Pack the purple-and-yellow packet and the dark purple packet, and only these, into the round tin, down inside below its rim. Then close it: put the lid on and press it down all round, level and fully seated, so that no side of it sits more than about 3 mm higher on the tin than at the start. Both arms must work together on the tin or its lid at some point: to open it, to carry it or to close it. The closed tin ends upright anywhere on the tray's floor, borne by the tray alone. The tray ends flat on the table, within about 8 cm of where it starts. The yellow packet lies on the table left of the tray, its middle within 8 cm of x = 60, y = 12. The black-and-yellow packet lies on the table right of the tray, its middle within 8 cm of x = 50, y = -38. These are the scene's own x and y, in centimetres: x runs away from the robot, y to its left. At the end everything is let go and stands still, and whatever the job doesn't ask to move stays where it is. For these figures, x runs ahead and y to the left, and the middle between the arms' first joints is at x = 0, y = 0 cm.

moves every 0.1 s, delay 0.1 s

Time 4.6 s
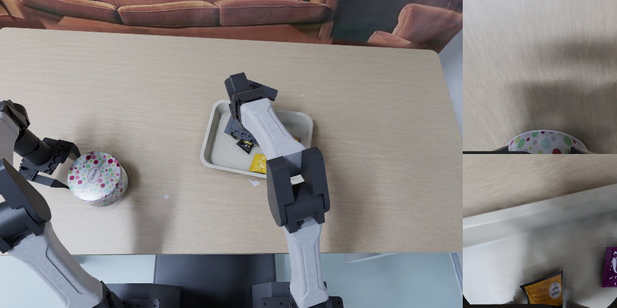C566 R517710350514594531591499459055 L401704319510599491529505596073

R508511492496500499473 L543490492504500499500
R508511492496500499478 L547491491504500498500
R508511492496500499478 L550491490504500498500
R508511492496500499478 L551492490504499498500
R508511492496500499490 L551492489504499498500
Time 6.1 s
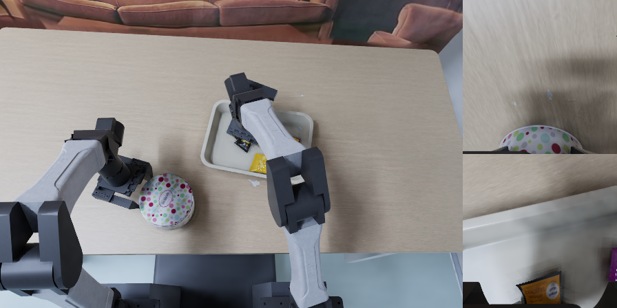C566 R517710351514594532591500460043 L452703305507600493531505595073

R508511492495500499490 L548496485502497496500
R508511492495500499490 L534496489502497497500
R508511493496500499490 L531495489502497496500
R508511493496500499490 L529496490502497497500
R508511492495500499490 L529496490502498497500
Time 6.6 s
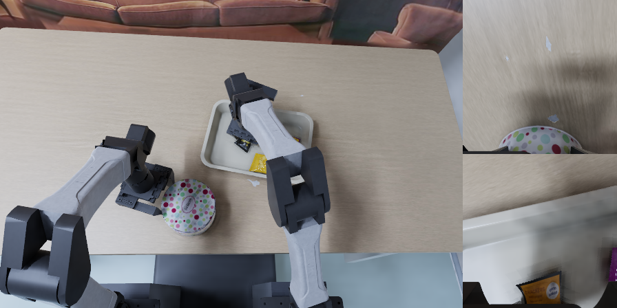C566 R517710351514594532591500460043 L466704301506600493530505595073

R508511492495500499490 L525496490502499496500
R508511493496500499490 L520496491502498496500
R508511493496500499490 L518496491502499496500
R508511492495500499490 L518495492501499496500
R508511492495500499490 L517495492501500497500
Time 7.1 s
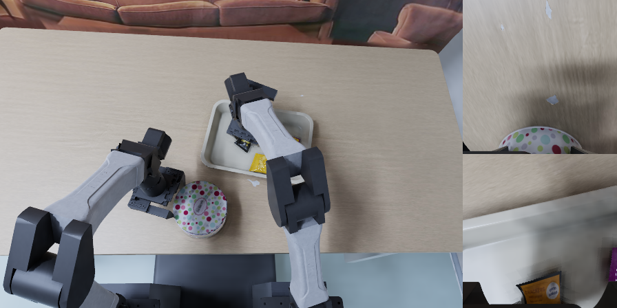C566 R517710351514594532591500460043 L473704300506600494529504596073

R508511493496500499490 L516495492501500497500
R508511493496500499490 L516495492501500496500
R508511492495500499490 L515495493502500496500
R508511492495500499490 L513495493502500496500
R508511493496500499490 L511495494502501496500
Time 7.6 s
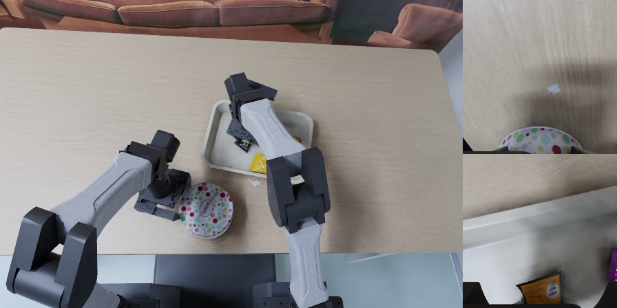C566 R517710351514594532591500460043 L476704299506600494528504596073

R508511493496500499490 L508495494501501496500
R508511492495500499490 L507495494501501496500
R508511492495500499490 L507495494501501496500
R508511493496500499490 L507495494501501496500
R508511493496500499490 L506496495501501497500
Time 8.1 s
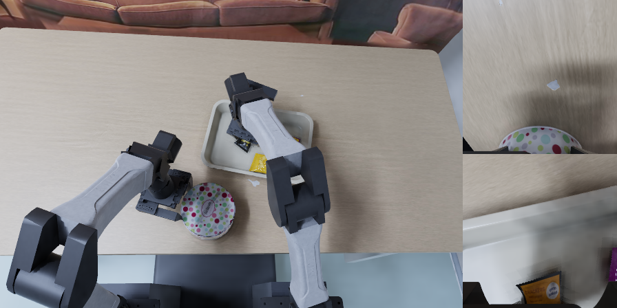C566 R517710351514594532591500460043 L477704298507600494528504596073

R508511492495500499490 L504497496
R508511492495500499490 L502499497
R508511493496500499490
R508511493496500499490
R508511492495500499490
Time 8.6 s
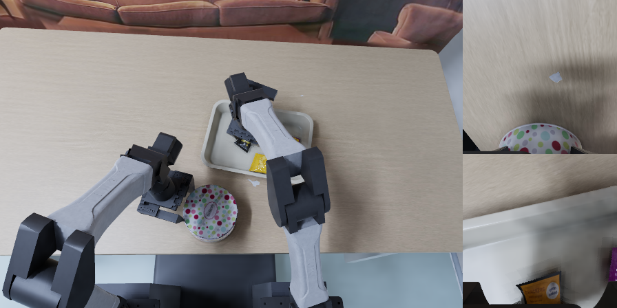C566 R517710351514594532591500460043 L479703297509599495529502596073

R508511492495500499490
R508511493496500499490
R505489499497501499490 L492489505501500500500
R503467504498501500490 L483478509502500500500
R508458510 L484467511504509498500
R511452520507500502490 L486460517506519496500
R532455516506500502490 L499464519509532494500
R550456513504499502490 L508472518510541494500
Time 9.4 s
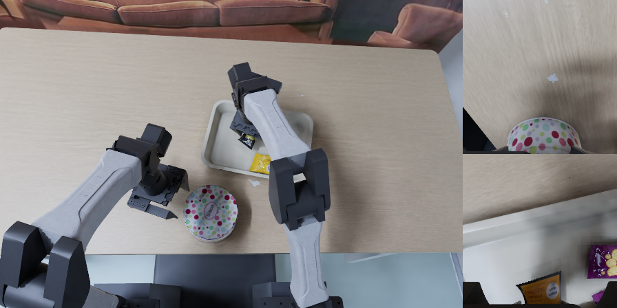C566 R521702350516595526591496458043 L475694299511599495537500593073

R565454514505499503490 L516485519511545495500
R572450517507498503490 L520497520511547496500
R573460516507496503490 L523504518510548497500
R571471515506494503490 L523505522512548497500
R565477513506493502490 L524503525513548496500
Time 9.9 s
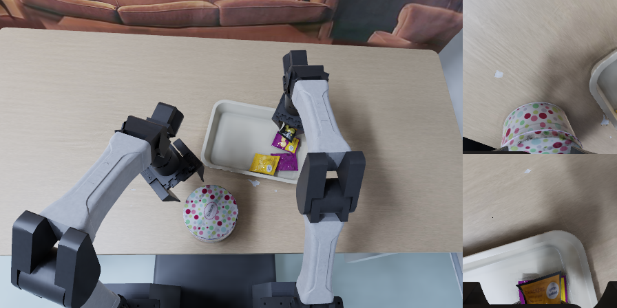C566 R551697353517596521588495454043 L482688305518598503578484560073

R560482513506493502490 L523503525514548496500
R551490511504493502490 L524504525514548496500
R545497510503494502490 L524505525514548497500
R542501509503494501490 L524506525514549497500
R541501509503494501490 L523506525513549497500
